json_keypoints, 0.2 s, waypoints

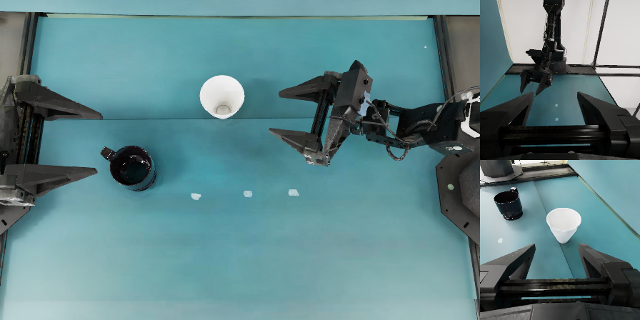R 115 -76 113, 27 91 -33, 96 -28 0, 64. L 0 179 301, 1 -100 -2, -100 -1 3, 64. Camera -160 1 783, 27 -1 -96, 0 -100 1
{"right": {"points": [83.3, -184.5, 152.4, 75.1, -63.7, 113.4, 155.8, -87.7, 113.3]}, "left": {"points": [-0.8, 299.4, 303.0, -41.8, 179.0, 302.1, 42.4, 179.8, 300.0]}}

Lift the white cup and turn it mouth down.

{"right": {"points": [91.2, -173.9, 137.1, 85.3, -53.0, 98.4, 165.6, -78.3, 98.3]}}
